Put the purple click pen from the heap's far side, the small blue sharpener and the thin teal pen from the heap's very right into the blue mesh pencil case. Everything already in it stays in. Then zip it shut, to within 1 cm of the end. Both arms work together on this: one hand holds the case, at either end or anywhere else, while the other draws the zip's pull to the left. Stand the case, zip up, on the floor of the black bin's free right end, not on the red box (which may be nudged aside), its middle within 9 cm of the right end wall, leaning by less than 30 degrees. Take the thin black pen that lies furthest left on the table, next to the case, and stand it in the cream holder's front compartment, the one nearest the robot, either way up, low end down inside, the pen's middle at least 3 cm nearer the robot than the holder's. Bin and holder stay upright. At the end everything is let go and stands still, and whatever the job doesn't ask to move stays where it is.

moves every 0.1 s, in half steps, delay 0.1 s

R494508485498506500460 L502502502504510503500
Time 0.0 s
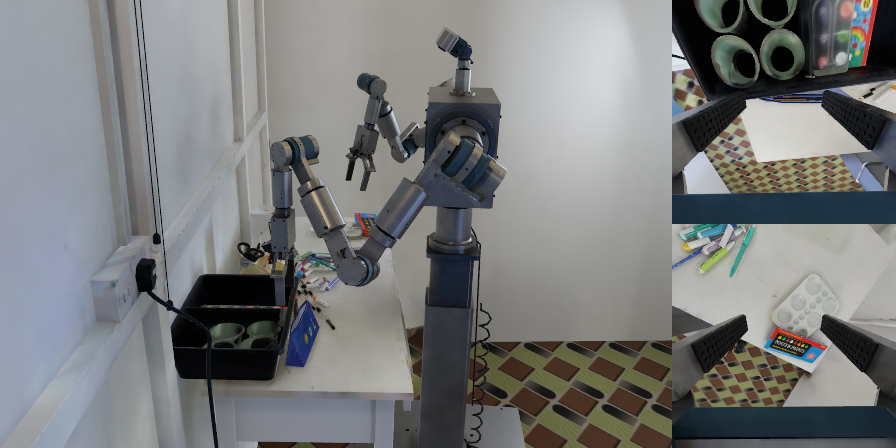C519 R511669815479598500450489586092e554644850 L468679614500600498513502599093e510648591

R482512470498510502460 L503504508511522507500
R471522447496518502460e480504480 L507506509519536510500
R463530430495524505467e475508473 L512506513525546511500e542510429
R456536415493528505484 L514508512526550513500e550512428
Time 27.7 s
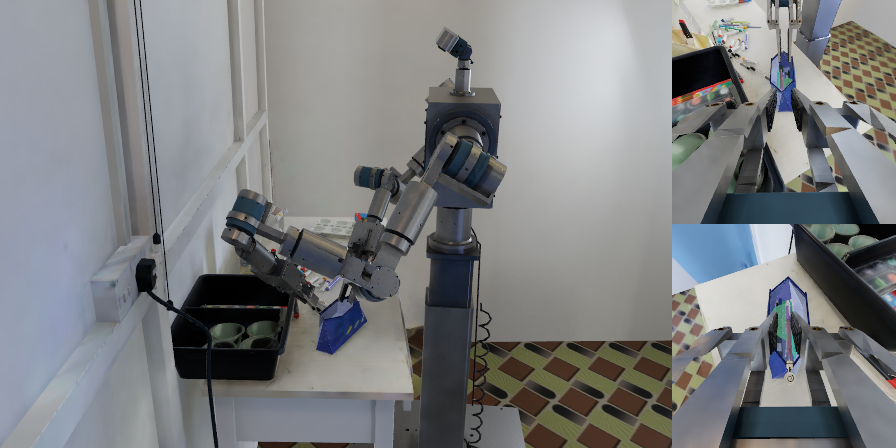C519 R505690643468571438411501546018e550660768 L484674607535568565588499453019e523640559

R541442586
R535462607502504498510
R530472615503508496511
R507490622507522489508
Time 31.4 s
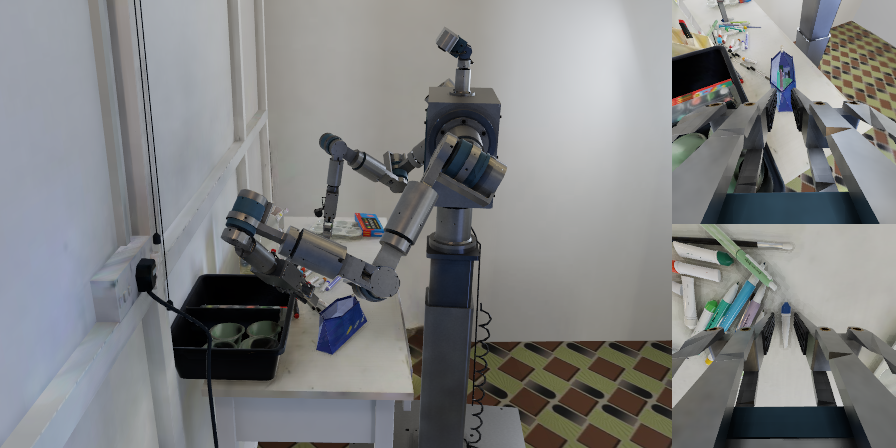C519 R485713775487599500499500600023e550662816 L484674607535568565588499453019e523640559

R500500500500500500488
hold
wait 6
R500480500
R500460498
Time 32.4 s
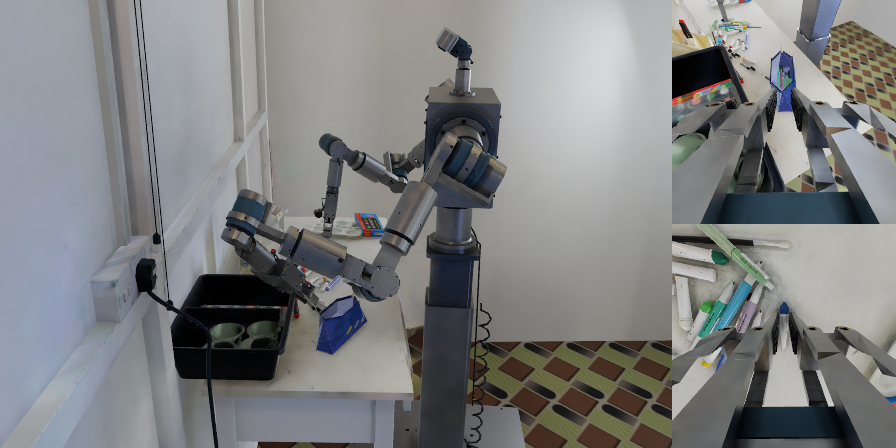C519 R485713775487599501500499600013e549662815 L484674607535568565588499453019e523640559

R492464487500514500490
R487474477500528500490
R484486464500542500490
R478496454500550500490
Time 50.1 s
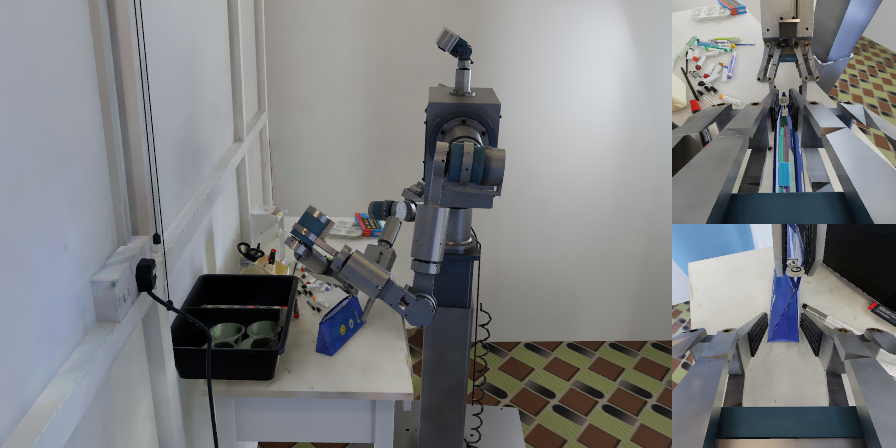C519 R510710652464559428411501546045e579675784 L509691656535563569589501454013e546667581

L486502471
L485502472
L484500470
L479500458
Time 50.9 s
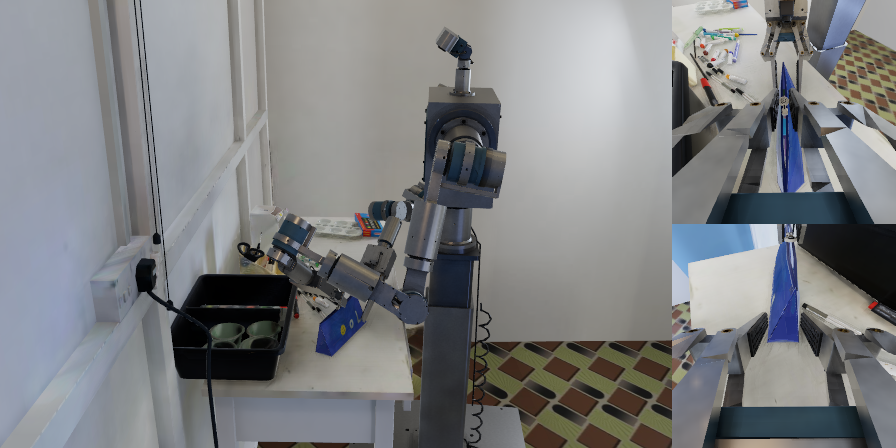C519 R510710652464559428411501546045e580675784 L502692641535563569589501454013e541663576

L471500445
L474500449
L476500452
L482498464
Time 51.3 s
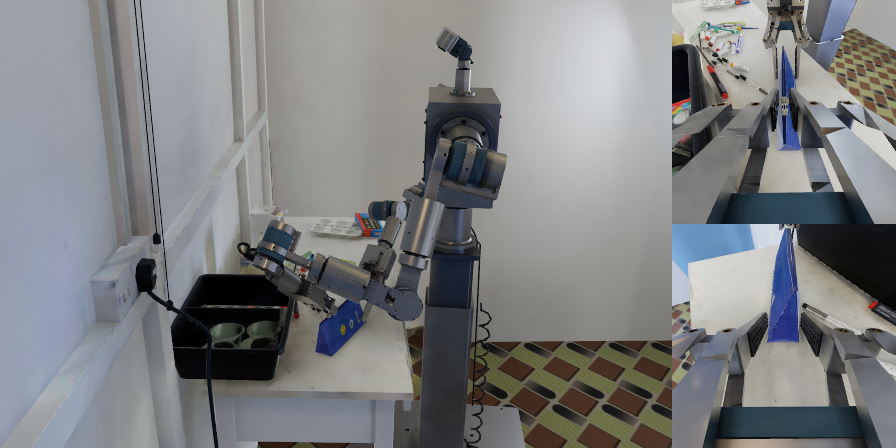C519 R510710652464559428411501546045e580675784 L495692629535563569589501454013e537658570

L487498473
L489500479
L490500481
L495500489
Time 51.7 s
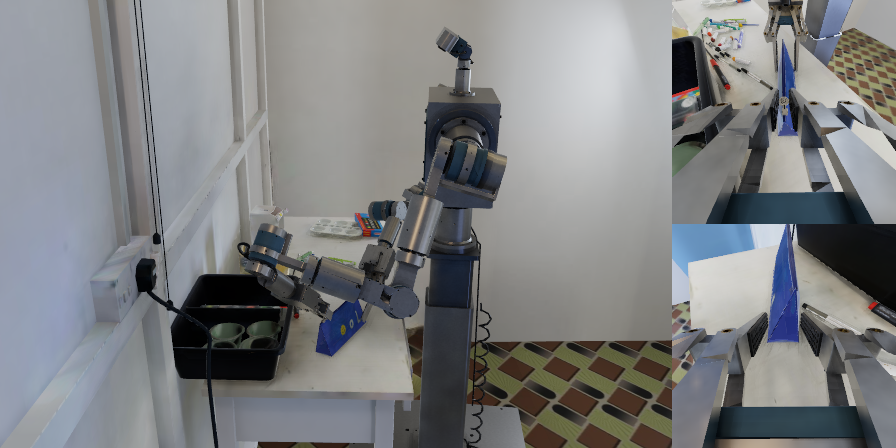C519 R510710652464559428411501546045e580675784 L492692623535564569589500454013e534655568

hold
hold
hold
L498500496
L497500492
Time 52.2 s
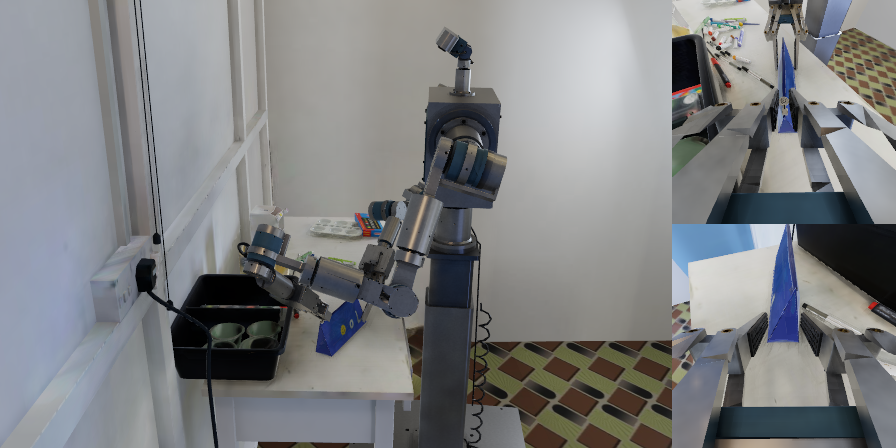C519 R510710652464559428411501546045e580675784 L492692622535564569589500455013e534654567

L497500494500500500522
L500500498500500500522
L500500500500500500519
hold
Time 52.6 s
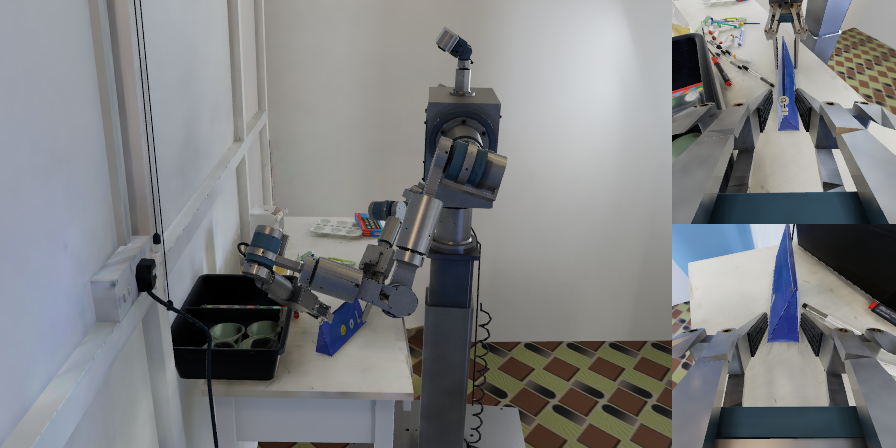C519 R510710652464559428411501546045e580675784 L491692621535564569589500455030e533654567

hold
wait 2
L507502509492500503500
L513504521487500506500
L520508534481500510500
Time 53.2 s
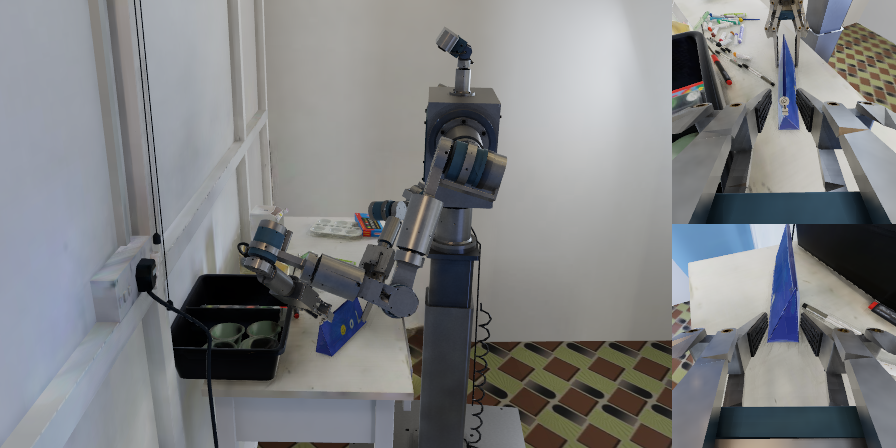C519 R510710652464559428411501546045e580675784 L492692622533567566589500455033e534655567

L526510545475500513500
L526510545475500513500
L523510542477502511500
L521514538487502506500
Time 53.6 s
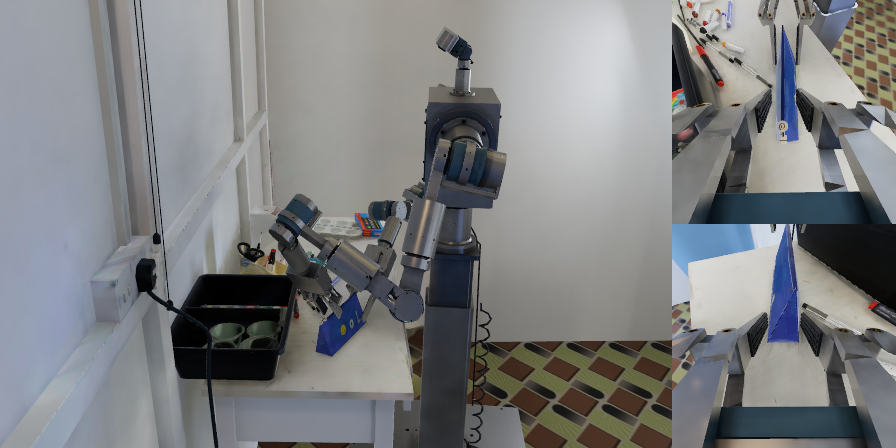C519 R510710652464559428411501546045e580675784 L497694630527580554589500455033e538659571

L520516536
L515514528
L511512521
L505506511500500500493
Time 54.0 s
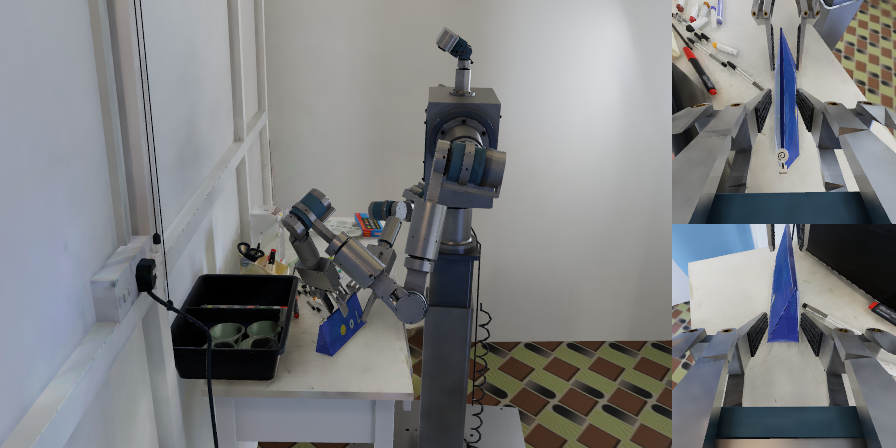C519 R510710652464559428411501546045e580675784 L500696637526582550589500455033e540662574

L502502504500500500493e505506509
L500500500500500500486
L500500500500500500486
L500500500500500500487
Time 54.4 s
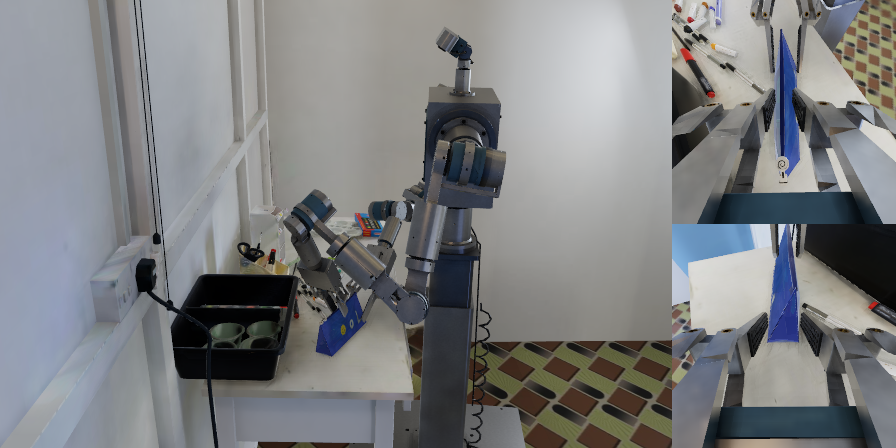C519 R510710652464559428411501546045e580675784 L501697638526582550589499455022e540663576

L500500500500500500488
L500500500500498500493
L500500500500500500493
L500500500500500500493
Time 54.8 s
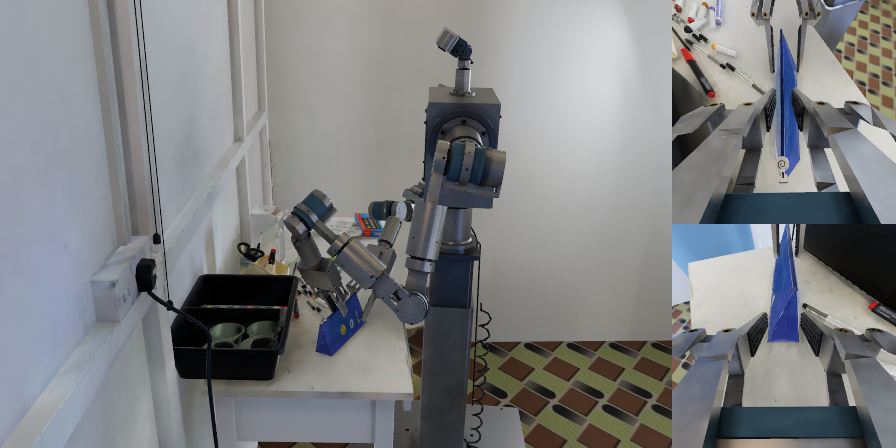C519 R510710652464559428411501546045e580675784 L501697638526582550589500455021e541663576

hold
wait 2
R500500500500500500522
R500500500500500500522
R500500500500500500517
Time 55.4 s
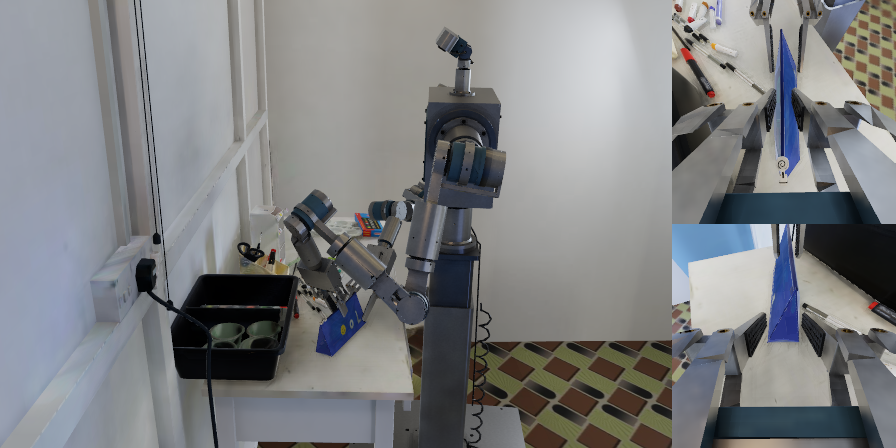C519 R510710652464559428411501546055e580675784 L501697638526582550589499455021e541663576

hold
hold
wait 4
R508490517500494500500 L498476500
R518482532500488500500 L496454500
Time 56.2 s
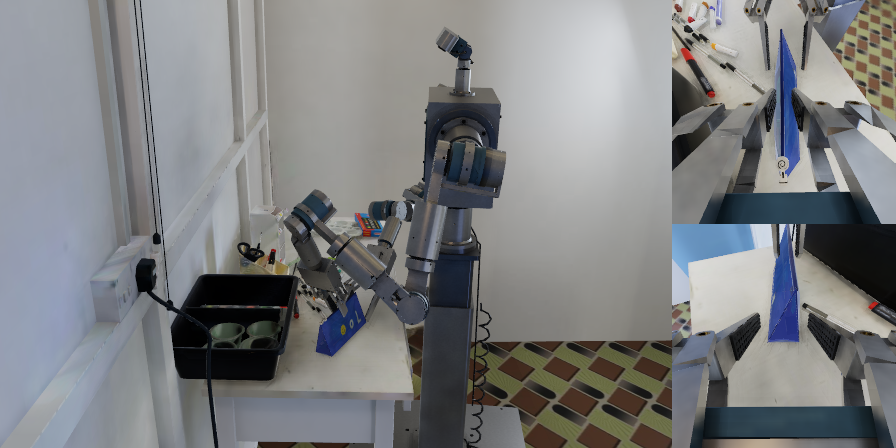C519 R511709653465559428411501545064e579675785 L501696638526582550589499455021e540662576

R522474552500482500500 L490430499
R524464564500478500500 L486414500
R504454584508486499500 L458410499500496502490
R485446596516492496500 L435414498500490502490
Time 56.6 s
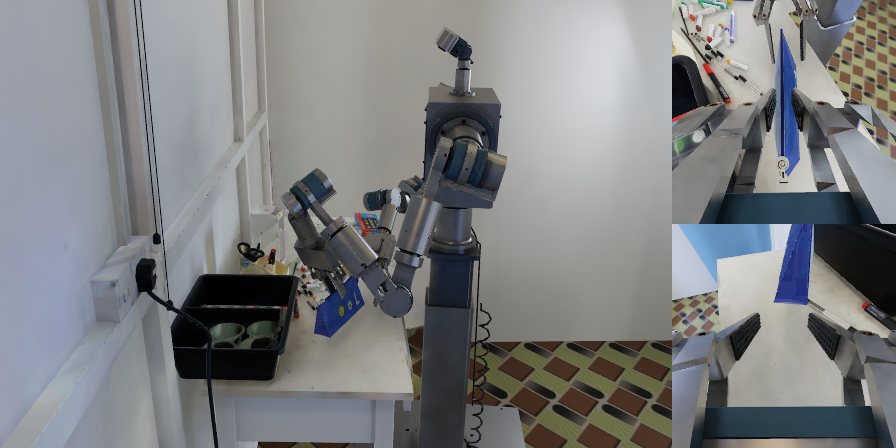C519 R516703664474560425406501533064e573675797 L498682638526582551590499456021e530658576

R476438604520494496500 L411426497500484502490
R472434606520494496500 L397434500502480502490
R473434610520500496500 L388458507500456502490
R477434612517508494500 L385478512500436500490
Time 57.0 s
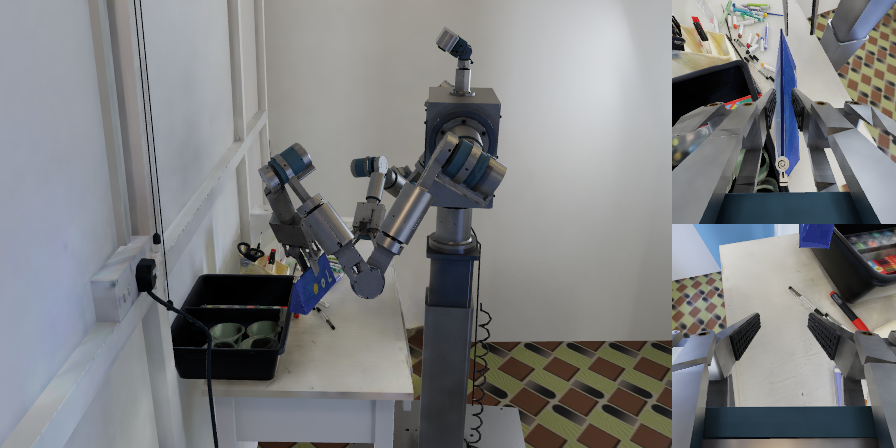C519 R512690686480571432404501529064e560670804 L479667638517582554596499471021e517648577

R483440607516508496500e450470516 L383492516500432500490
R484444601516508496500 L380498520500430502490
R488454582514506496500 L398500524500432502490
R488462568510504499500 L417500528500434502490
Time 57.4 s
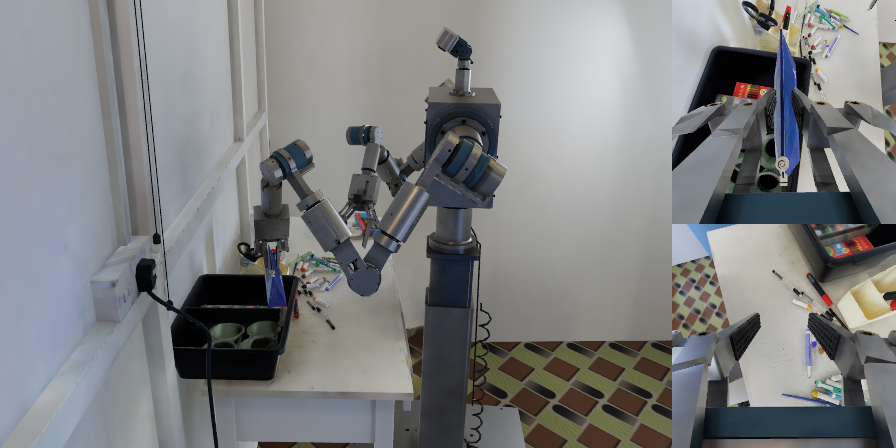C519 R508678708480579442406501535064e549663808 L454665641488582555597499523021e515649582

R492474547506504499500 L439500529500434502490
R496482531504502498500 L455502528500430502490
R497490512 L463502529500430500490
R498496504 L466502534500430500490
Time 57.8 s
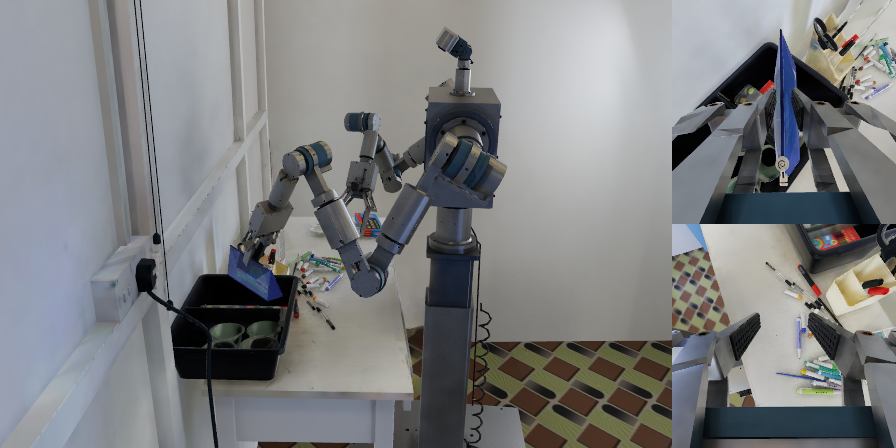C519 R507673717480582446407501536064e544659810 L441665646461582542574501567021e518655599

L475502543504422498490e556496749
L475502543502418498490e554496649
L479504541500432500490
L482508534498448502490
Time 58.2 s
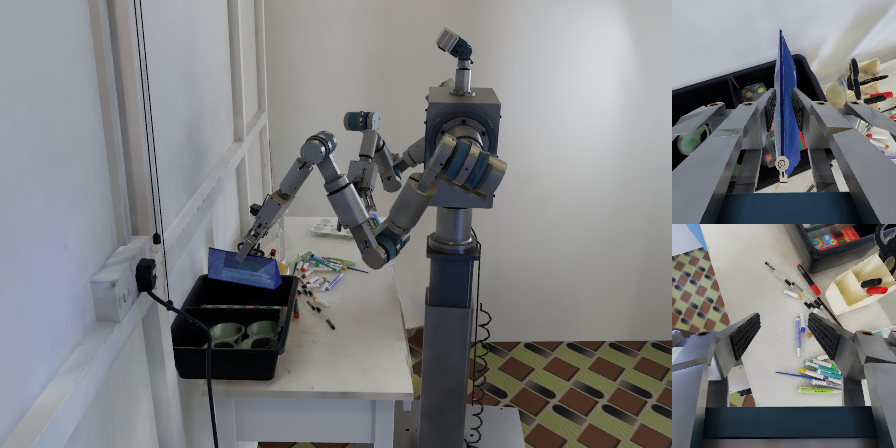C519 R507673717480582446407501537064e543659810 L435666654445582517529499596020e525657639

L493512541498464500490e502504498
L500516550498476500490e495502493
L503514538498486500490
L503510526498492500490
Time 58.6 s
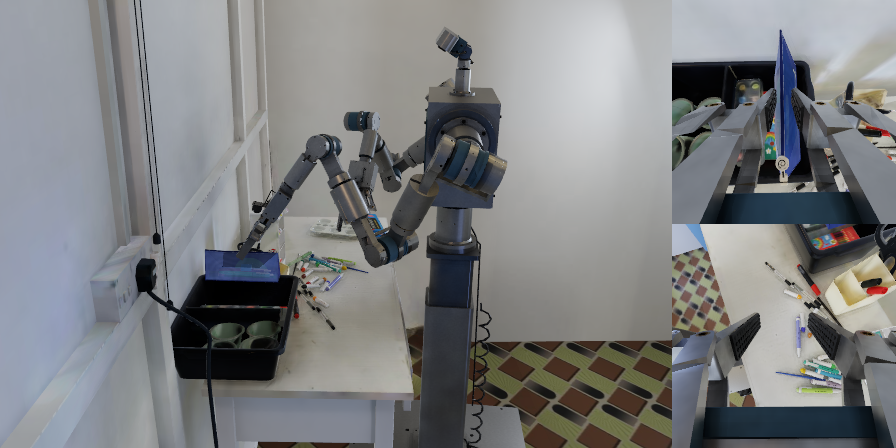C519 R507673717480582446407501537064e543659810 L433668663443582503503499600020e526657641

L501504512e490500487
Re503504492 Le488502481
Re503504492
hold
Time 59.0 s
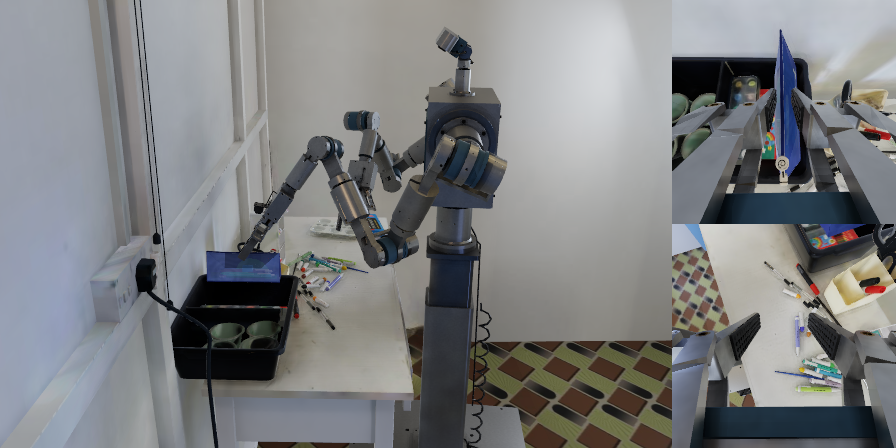C519 R506673717480582447407501537064e543659810 L434670665443582501500499600020e525657640

hold
hold
hold
L505516505
L509530511496502500490
